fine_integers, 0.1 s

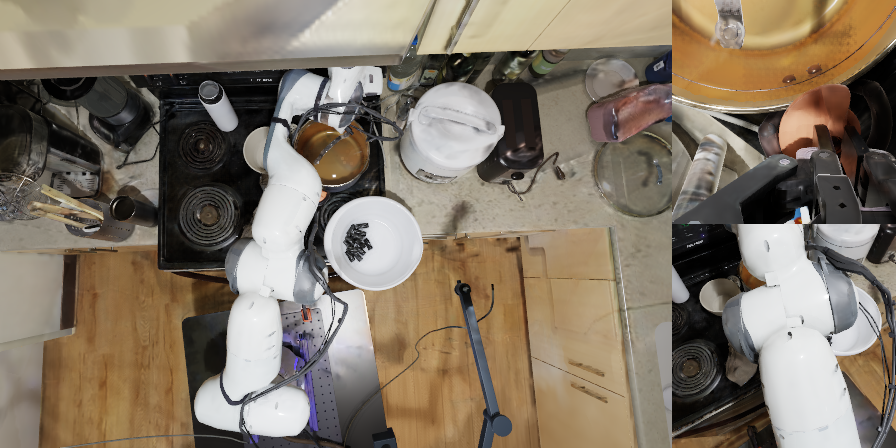R 732 -365 164, 10 -5 -99, 82 57 6, 13. Camera 261 -240 1250, 12 -2 -99, -19 -98 0
73171,-36501,16377,14108,26764,19,1257

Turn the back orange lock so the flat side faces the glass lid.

73022,-36285,16574,14117,26815,24,23
